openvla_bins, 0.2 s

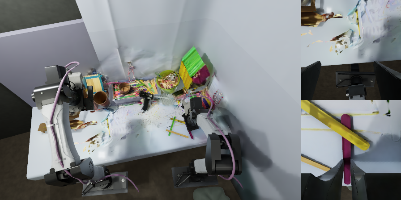R 229 170 949, -6 27 96, 97 -22 13, 11. L -298 38 709, -3 8 100, 99 -10 4, 87. Camera 920, -1 -53 -85

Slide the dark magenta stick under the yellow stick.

128 129 128 124 128 129 0 128 128 128 128 128 128 255
